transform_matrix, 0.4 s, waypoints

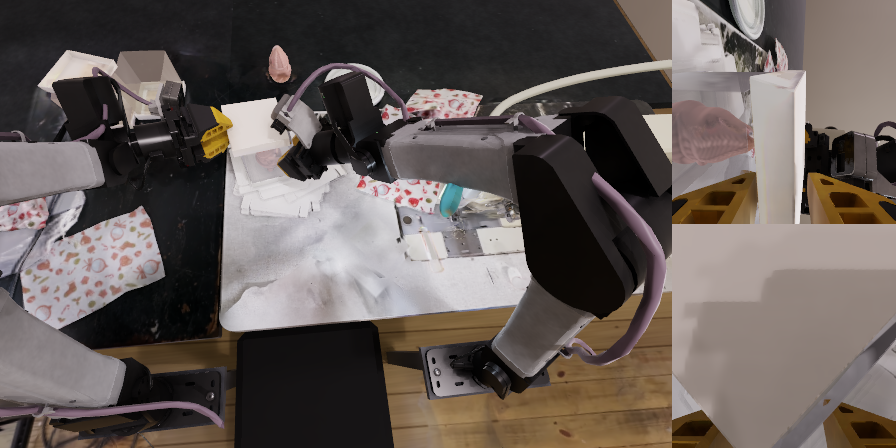R 404 40 80, 40 68 -62, 86 -50 0, 39. L 419 147 132, 36 -91 -22, 4 -22 97, 24. Camera 50 8 572, 38 -8 -92, -9 -99 5
right matrix: 0.310 0.864 0.398 0.404 0.539 -0.504 0.675 0.040 0.784 0.005 -0.621 0.080; gripper: 0.039
left matrix: 0.932 0.044 0.359 0.419 0.359 -0.224 -0.906 0.147 0.040 0.974 -0.224 0.132; gripper: 0.024

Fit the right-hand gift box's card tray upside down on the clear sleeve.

right matrix: 0.310 0.864 0.397 0.404 0.540 -0.504 0.674 0.040 0.782 0.006 -0.623 0.080; gripper: 0.038
left matrix: 0.929 0.078 0.361 0.416 0.369 -0.252 -0.895 0.161 0.021 0.964 -0.263 0.119; gripper: 0.051
